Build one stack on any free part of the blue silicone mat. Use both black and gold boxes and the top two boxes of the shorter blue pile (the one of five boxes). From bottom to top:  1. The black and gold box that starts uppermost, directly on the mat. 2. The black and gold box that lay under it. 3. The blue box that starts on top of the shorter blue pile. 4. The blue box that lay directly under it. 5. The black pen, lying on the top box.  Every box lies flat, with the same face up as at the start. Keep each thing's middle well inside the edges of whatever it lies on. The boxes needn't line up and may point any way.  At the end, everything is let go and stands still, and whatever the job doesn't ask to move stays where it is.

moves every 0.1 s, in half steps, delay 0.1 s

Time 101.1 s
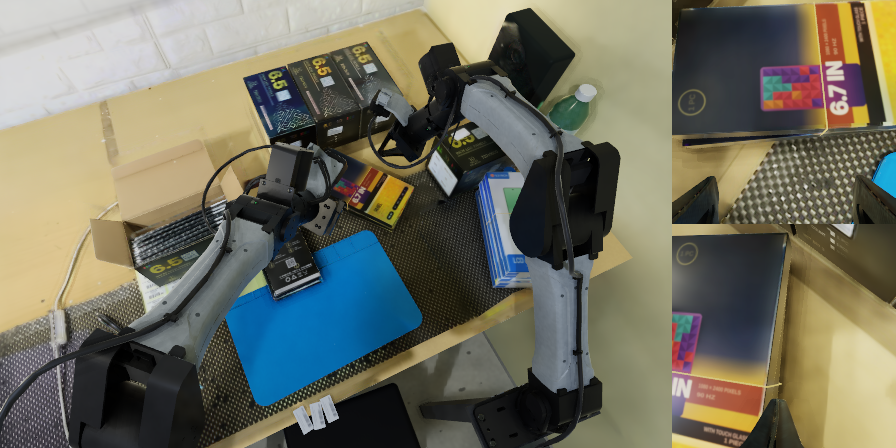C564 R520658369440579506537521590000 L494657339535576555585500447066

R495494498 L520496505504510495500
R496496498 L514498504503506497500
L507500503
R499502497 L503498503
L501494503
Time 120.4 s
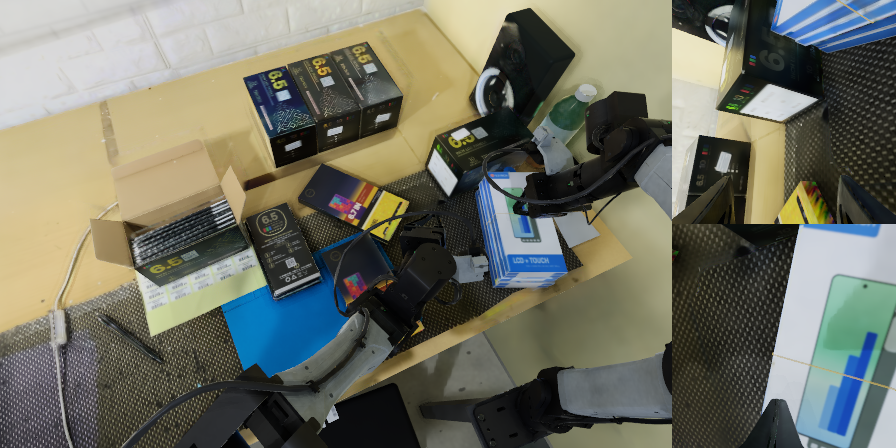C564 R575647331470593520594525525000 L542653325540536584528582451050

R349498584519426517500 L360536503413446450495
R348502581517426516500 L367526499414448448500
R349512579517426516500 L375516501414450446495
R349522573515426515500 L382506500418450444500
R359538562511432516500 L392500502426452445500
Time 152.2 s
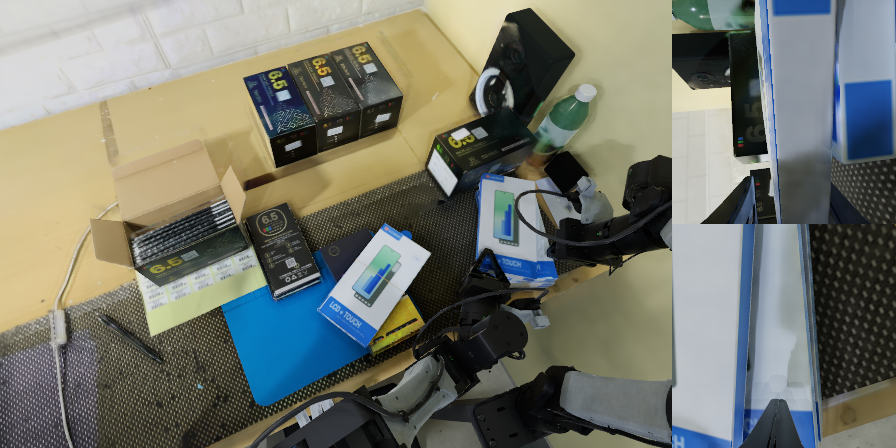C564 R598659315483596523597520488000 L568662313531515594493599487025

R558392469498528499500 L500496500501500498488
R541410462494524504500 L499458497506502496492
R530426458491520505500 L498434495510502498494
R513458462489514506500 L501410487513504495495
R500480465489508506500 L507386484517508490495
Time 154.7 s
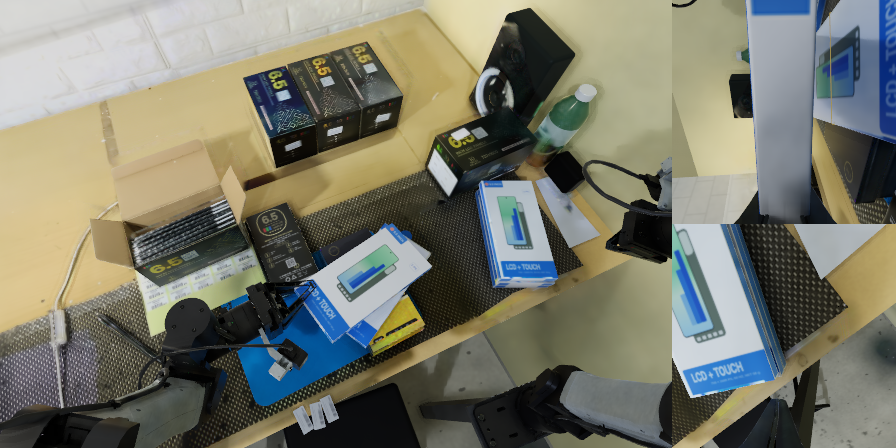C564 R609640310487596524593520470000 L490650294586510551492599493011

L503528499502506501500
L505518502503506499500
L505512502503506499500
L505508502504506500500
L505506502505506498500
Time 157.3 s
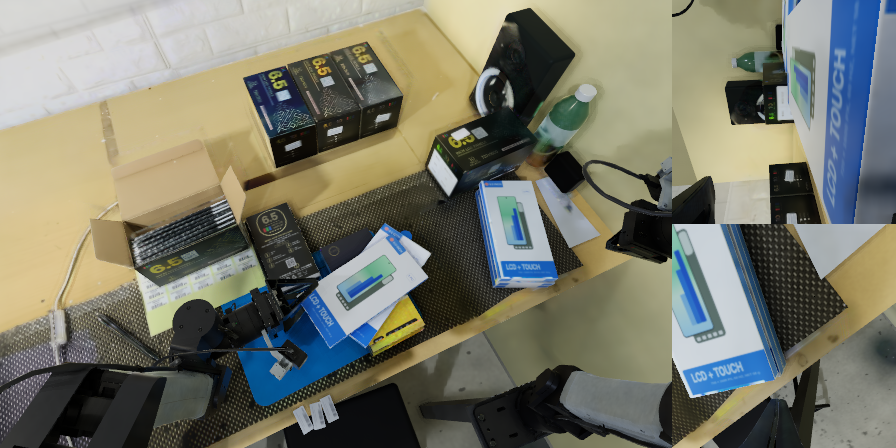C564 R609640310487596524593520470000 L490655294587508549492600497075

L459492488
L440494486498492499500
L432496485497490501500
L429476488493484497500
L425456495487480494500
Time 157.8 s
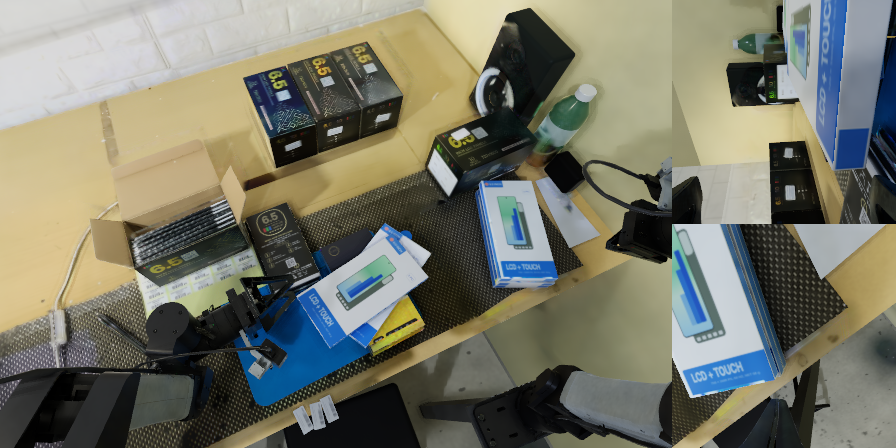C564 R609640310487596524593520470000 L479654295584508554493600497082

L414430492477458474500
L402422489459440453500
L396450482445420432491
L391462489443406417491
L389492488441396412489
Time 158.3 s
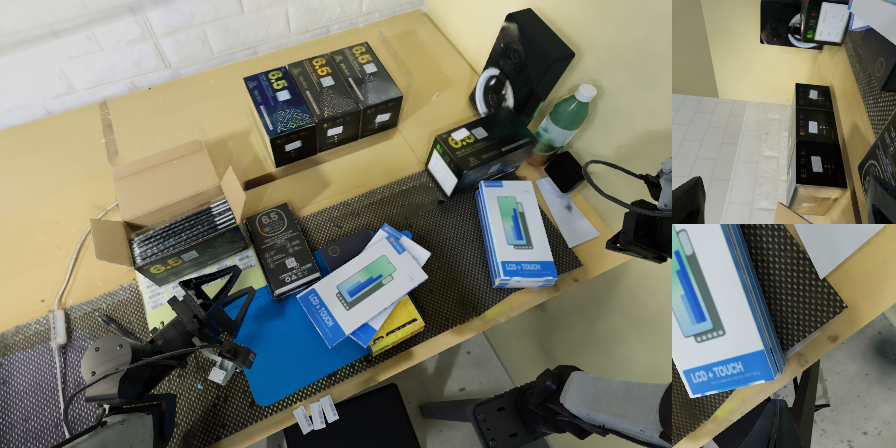C564 R609640310487596524593520470000 L463638293566500575513599489076

L384510485441392412494
L385530479441390412491
L381552471438388413494
L384562466439390411491
L382566460438390413494
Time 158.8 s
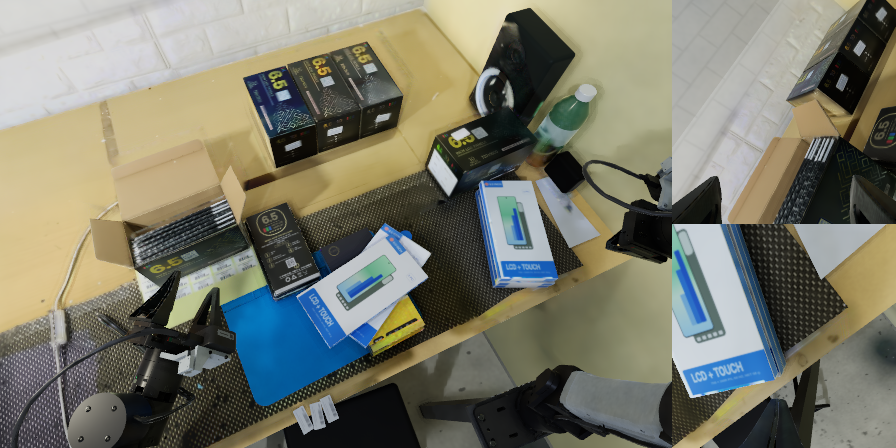C564 R609640310487596524593520470000 L447630289516500599565576490062

L386564456442390415491
L391552449446390419494
L399562442446392421491
L404572435445394423494
L409580433447396424491
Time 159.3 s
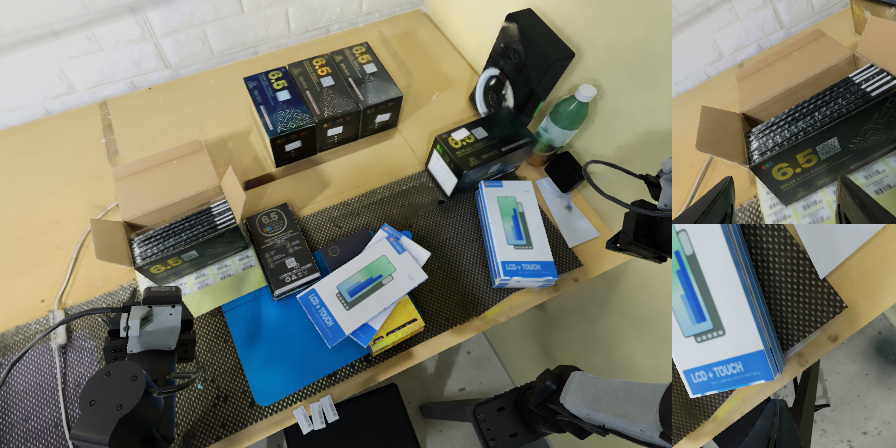C564 R609640310487596524593520470000 L433632287469531590592533520048

L415588429448398424494
L415598429452400426492
L419602431455404429495
L433604439460416438493
L446602450465430445495
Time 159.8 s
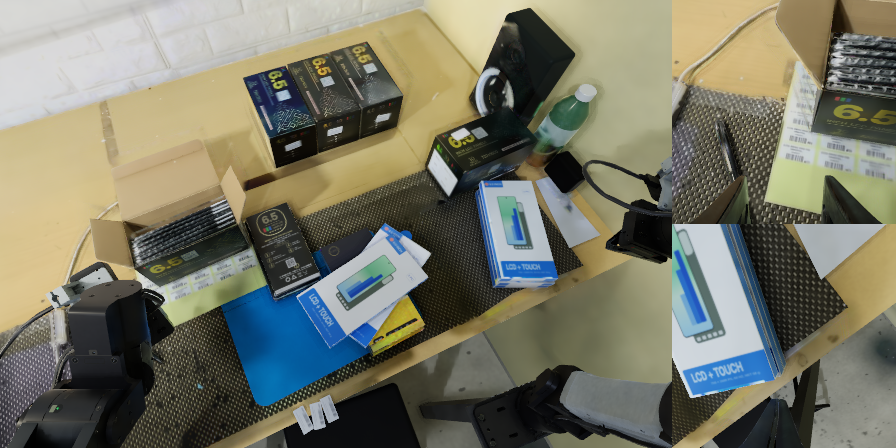C564 R609640310487596524593520470000 L416646283452573549572501569035

L460594458472448459500
L467584466478462471500
L481572463481478483500
L490562463482486492500
L496538470487492499500
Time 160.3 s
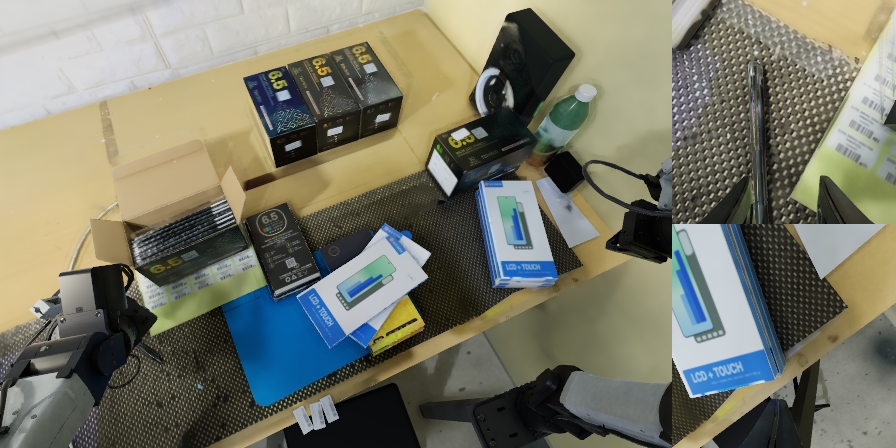C564 R609640310487596524593520470000 L409661280459586530555497584032

L500524471489494500500
L499516473491494500500
L499514473491494500500
L497512472490494502500
L497514472490494502500
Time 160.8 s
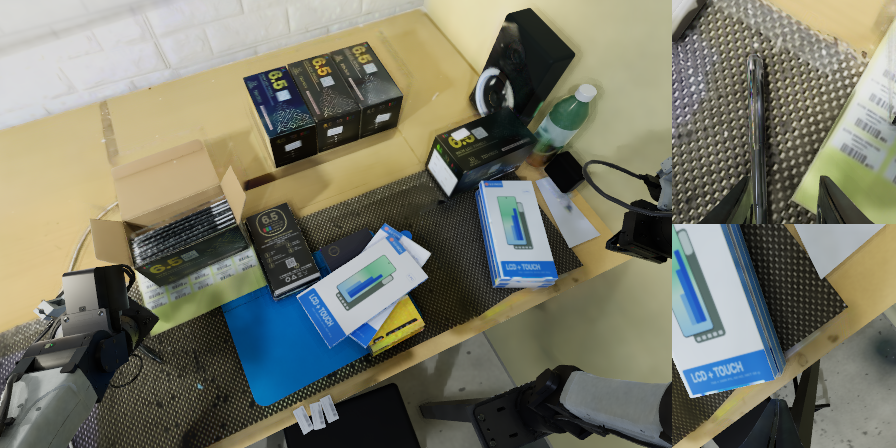C564 R609640310487596524593520470000 L409662280459587529555497584032

L497512472490494502500
L497512472490494502500
L497512472490496502500
L496512474490496502500
L497508477492498503500
L495502482494498504500
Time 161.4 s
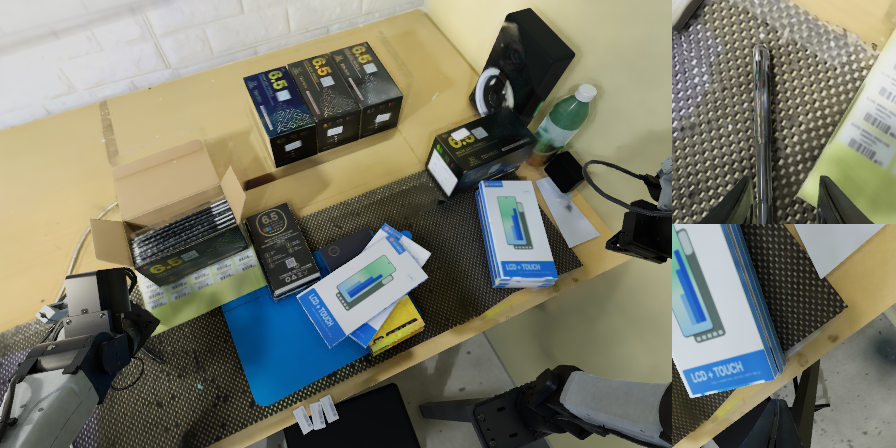C564 R609640310487596524593520470000 L409664278460587527553498584032

L495500487
L496496494
L499496497
L498496499
L500496500
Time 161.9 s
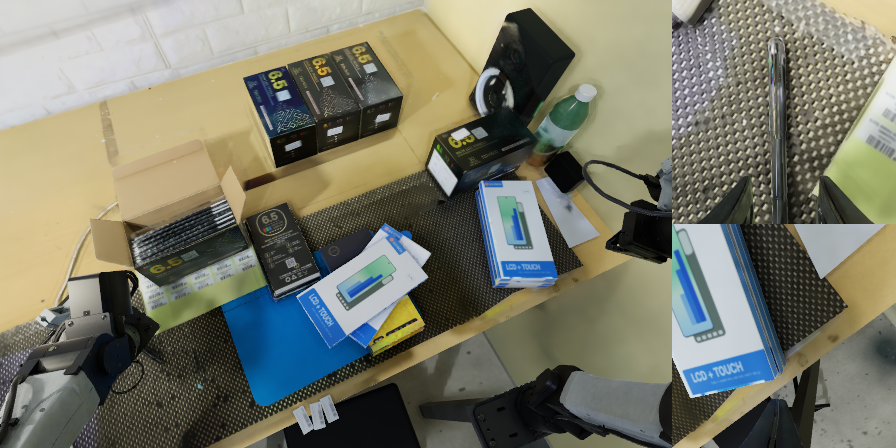C564 R609640310487596524593520470000 L409664276458587524553502585032

L499496502
L501496503
L501496503
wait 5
L492512507502502501500
L486526516505504502500
L482544516505504502500
L480556520504504502500
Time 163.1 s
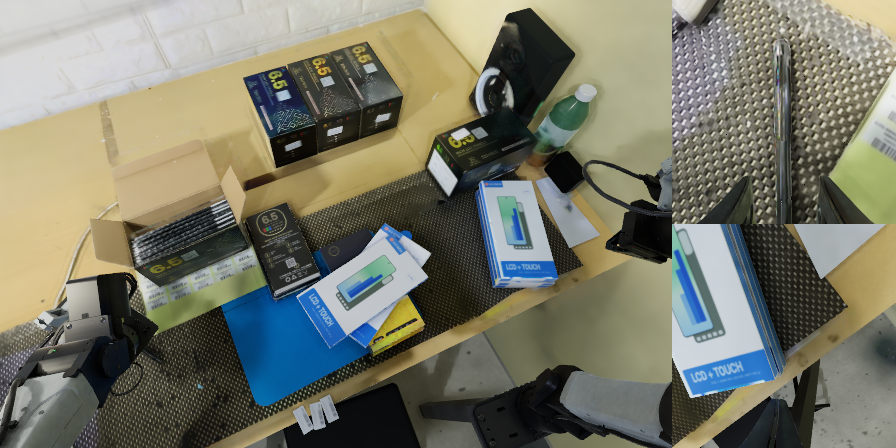C564 R609640310487596524593520470000 L408665276457587525552501585032

L484554521
L488546521503506499500
L493536521503506499500
L495532520503506499500
L499528517501506498492
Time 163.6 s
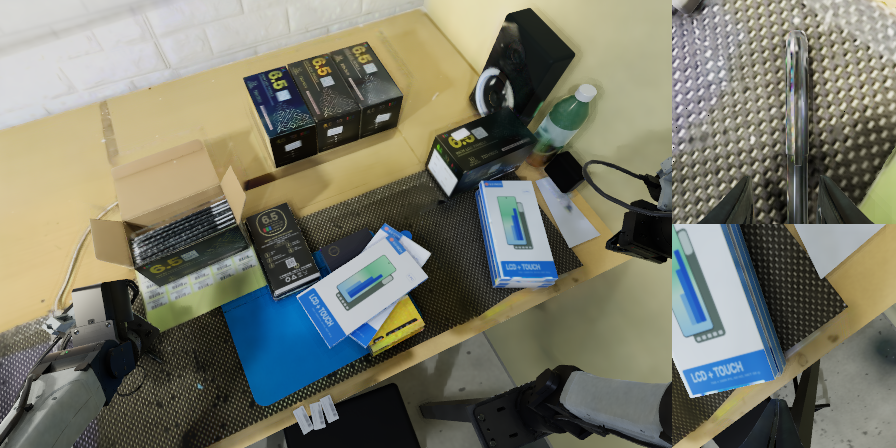C564 R609640310487596524593520470000 L405673276457587524551502586032

L501522512501506498492
L501516512501506498477
L501516512501506498481
L501516512501506498492
L501516512
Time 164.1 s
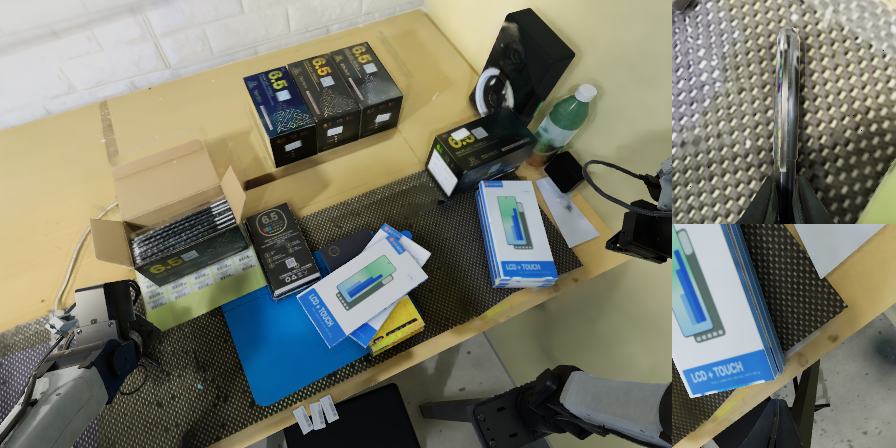C564 R609640310487596524593520470000 L405674276457587524551502586010

L503514508
L505514504
L507514499498502495491
L506514496496502494491
L508476493498498495491
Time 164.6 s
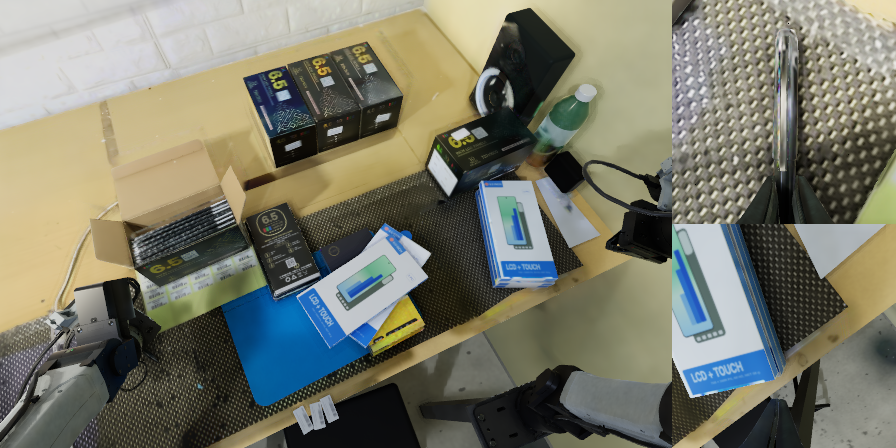C564 R609640310487596524593520470000 L404674278456586527553501585010

L510438491
L532394482494506495491
L552354477495514496491
L587332493501536498491
L620338506499560497491
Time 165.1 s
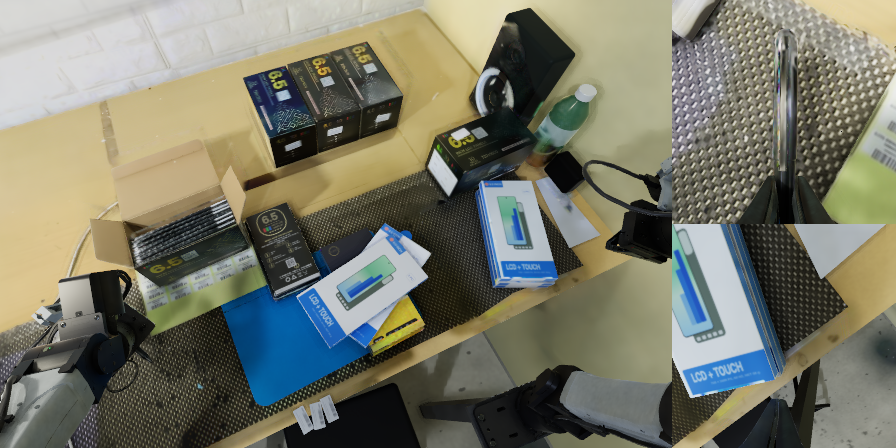C564 R609640310487596524593520470000 L408662278459587528557501583010

L651366515498580499491
L665386519497592501491
L678418523497602501491
L684438530497606501491
L689456532501610503491
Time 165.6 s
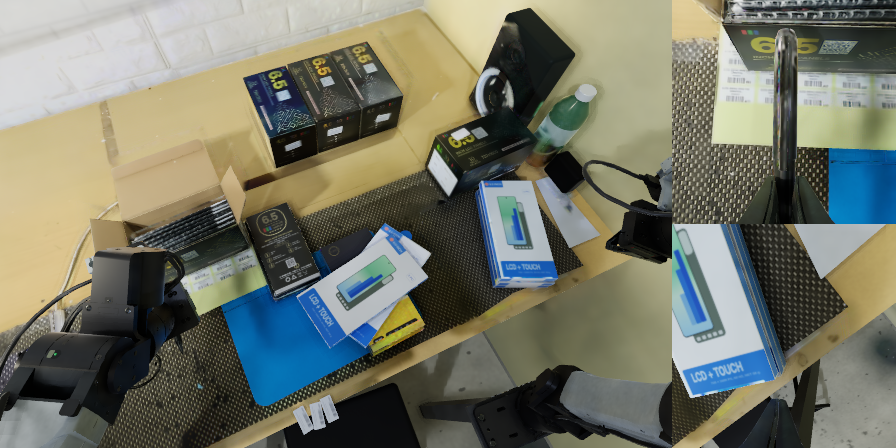C564 R609640310487596524593520470000 L438641285480586546591499541010

L693468534501612503491
L694478532502614501491
L695472539508616497491
L697472544511612494491
L699476545515608491491
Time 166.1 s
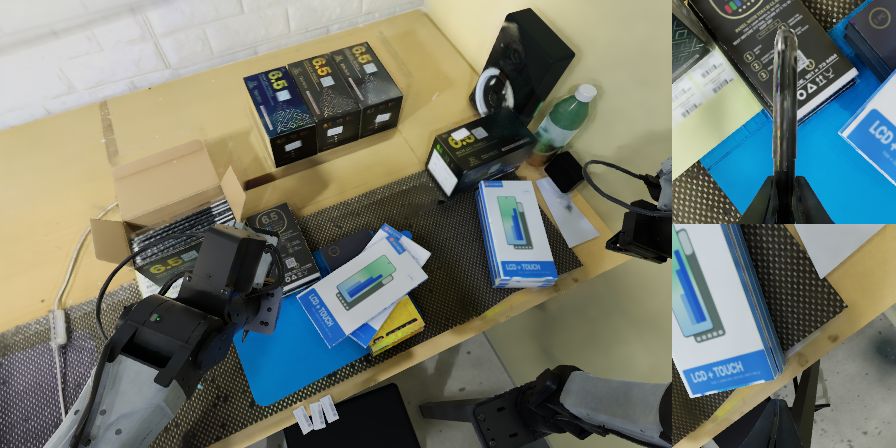C564 R609640310487596524593520470000 L473643291511590543596502472010

L684486543515586491491
L670496537513566490491
L636498528511540490491
L615496523511522490491
L586490514509512489491
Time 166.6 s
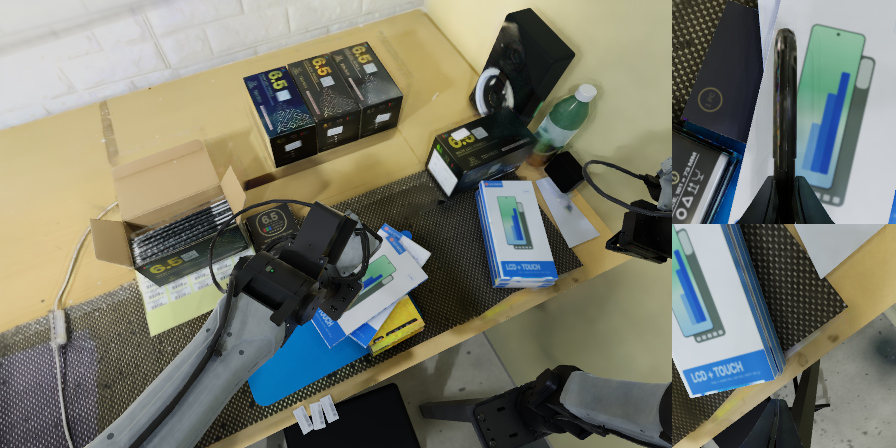C564 R609640310487596524593520470000 L503650298529590533574501433010

L569484511509506489491
L547480508509502491491
L531478503506500492491
L524474504506500492491
L520472505506498492491
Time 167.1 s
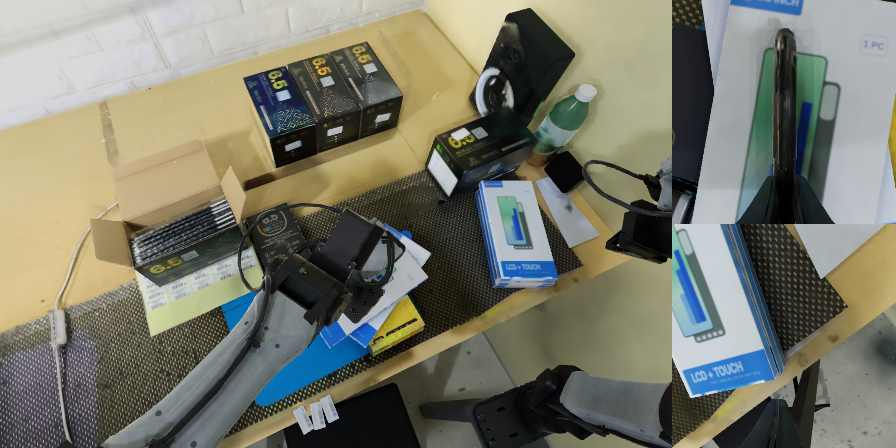C564 R609640310487596524593520470000 L510654297531590532571501429010

L520472505506498492491
L520474505505498494491
L520474505505498494491
L519474502505498494491
L518474504505498494491
L515474507505498494491
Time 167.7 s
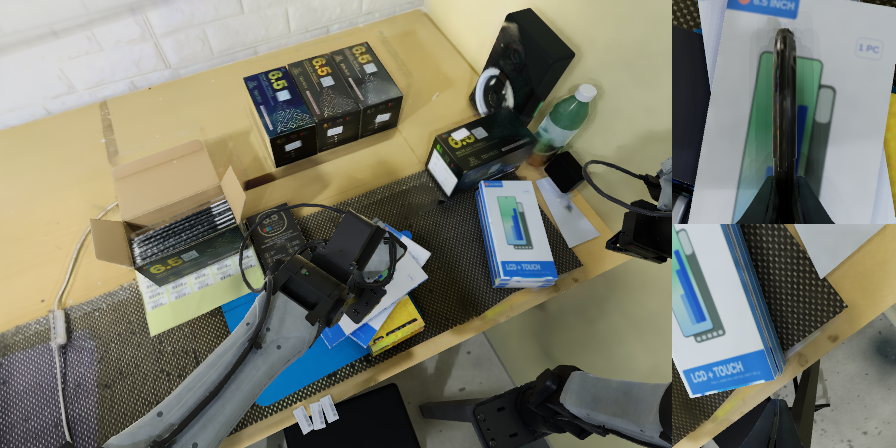C564 R609640310487596524593520470000 L511654297532589532571500429010

L509476509505498494491
L504482506
L502490501
L500492500
L500492500
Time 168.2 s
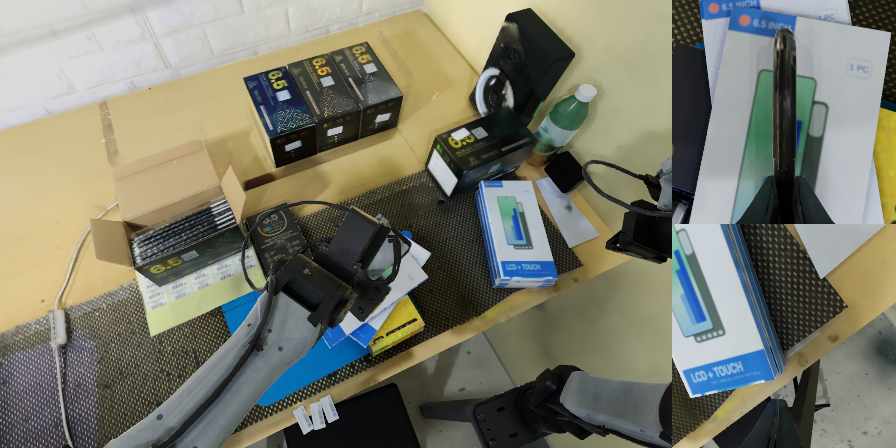C564 R609640310487596524593520470000 L512652298533588534571500430010

L500492500
L500492500
L498492499
L498494499
L500492500
L501494498
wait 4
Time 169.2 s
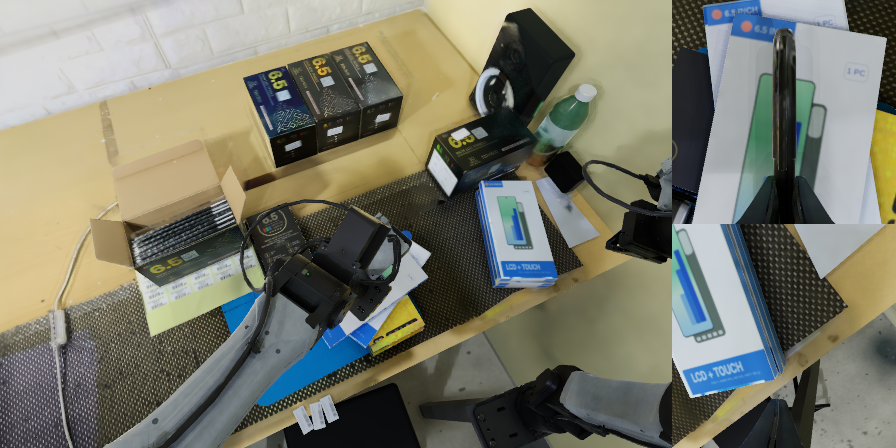C564 R609640310487596524593520470000 L512651298534588535571500430010

hold
L498518499499500502504
L498532499
L496542498
L494552493
L494548493
L497542497
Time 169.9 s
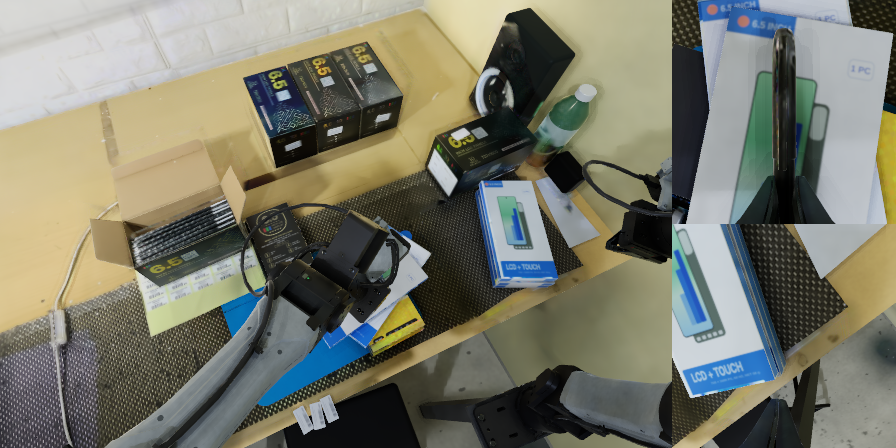C564 R609640310487596524593520470000 L512654298534587535571500430010

L496534498497500503514
L497530497497500503509
L495530496496500505505
L494532493494500504500
L493532492493500506500
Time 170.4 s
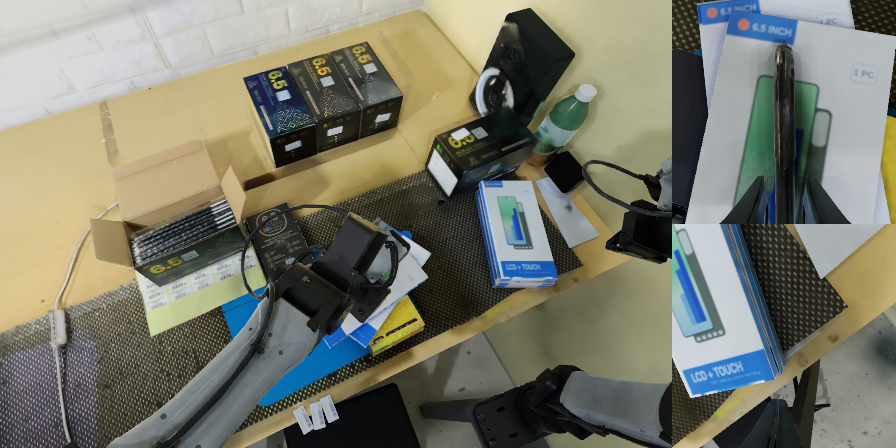C564 R609640310487596524593520470000 L513654299535586537571500430019

L493534490493500506500
L493530490493500506500
L494526493496500505511
L497520497497500503511
L498518499497500503507
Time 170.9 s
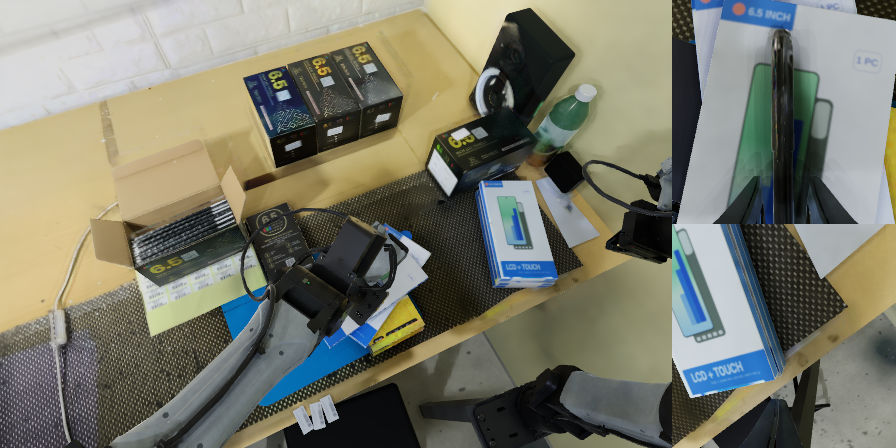C564 R609640310487596524593520470000 L512656298535587535571500430026

L499512502
L499508502
hold
L499478502
L500458500
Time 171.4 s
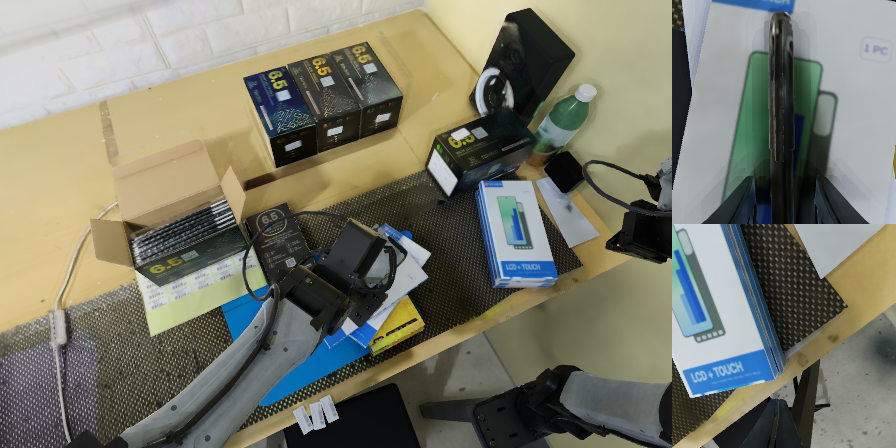C564 R609640310487596524593520470000 L512659297533588534571500430030

L489430486500500500507
L478404471500500500507
L464394453500500500506
L456384441
L460396447
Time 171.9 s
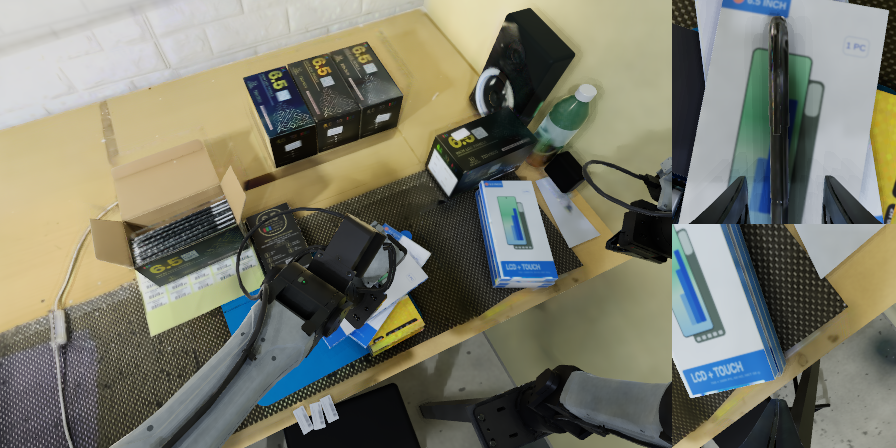C564 R609640310487596524593520470000 L510651295533588533571500430038

L464420449
L473456462
L480476471
L484482477
L487480481
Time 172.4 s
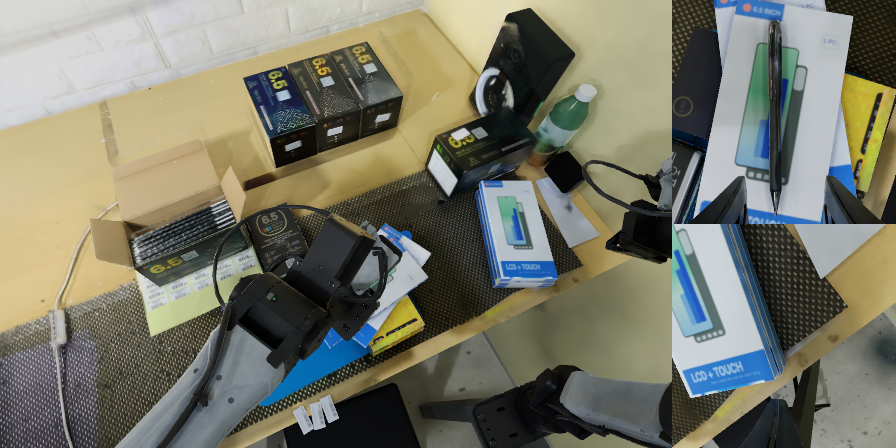C564 R609640310487596524593520470000 L507641290534588534571500430038

L488478482
L491478485
L493482490
L497490497
hold
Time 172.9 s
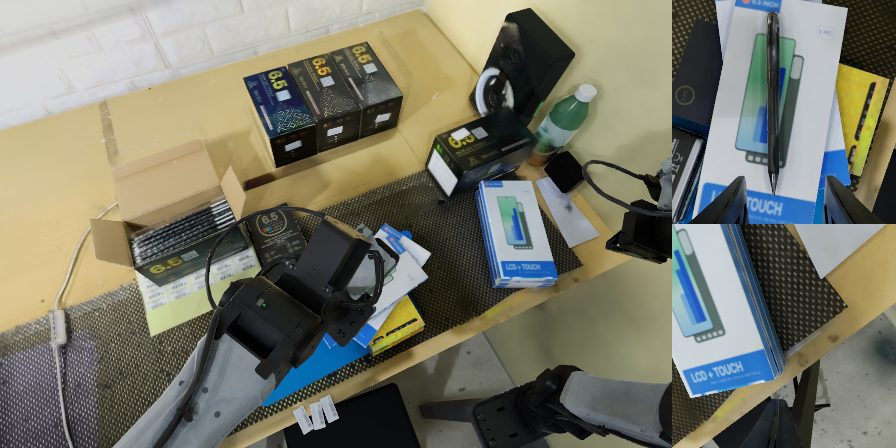C564 R609640310487596524593520470000 L505638288534588534571500430038

hold
hold
L503500503
L503498503
L503498503
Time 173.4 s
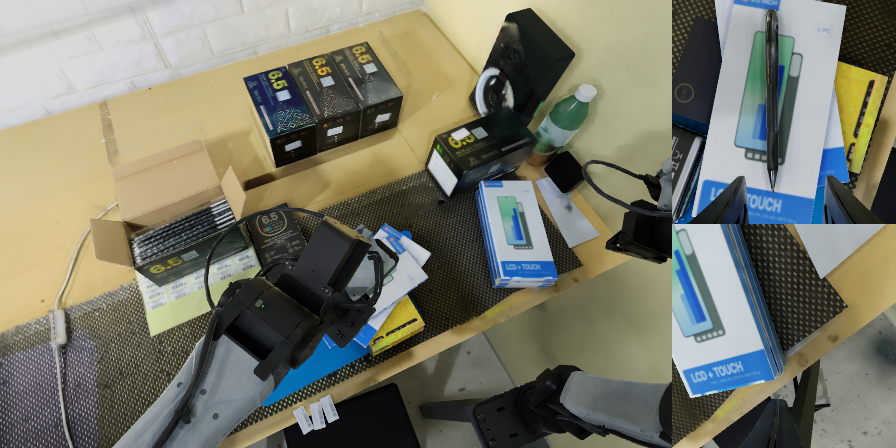C564 R609640310487596524593520470000 L505638287534588534571500430038

L503500503
L503498503
L503498503
L501498503
hold
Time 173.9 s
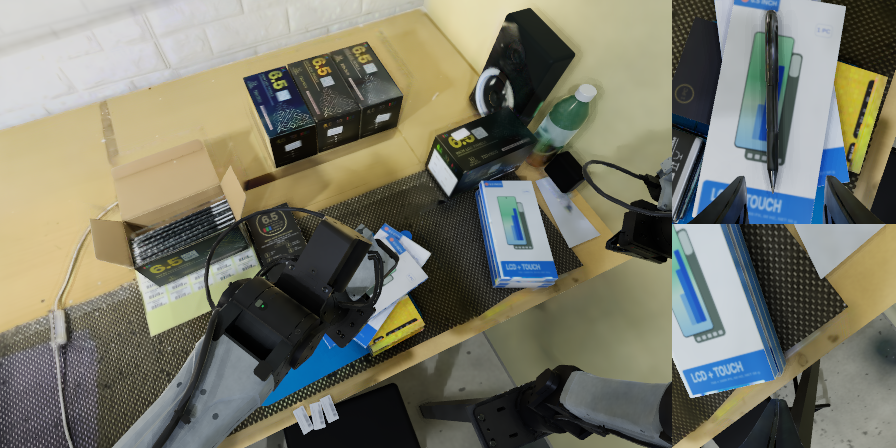C564 R609640310487596524593520470000 L505638287534588534571500430038

hold
hold
hold
hold
hold
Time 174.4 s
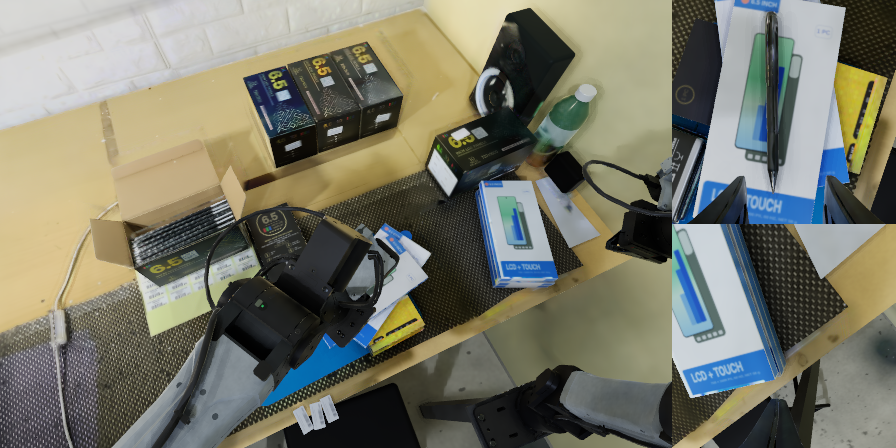C564 R609640310487596524593520470000 L505638287534588534571500430038

done
